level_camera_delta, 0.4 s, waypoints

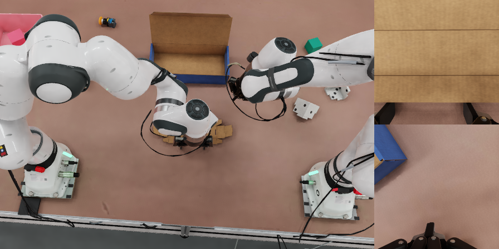R 206 1064 573, -26 97 1, 81 22 -54, 0. L 40 1167 401, 0 100 1, 100 0 -2, 89. Camera 1166, 1 92 39, 100 -2 0

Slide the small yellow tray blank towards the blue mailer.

R500500500500500500499 L487492498498501500501
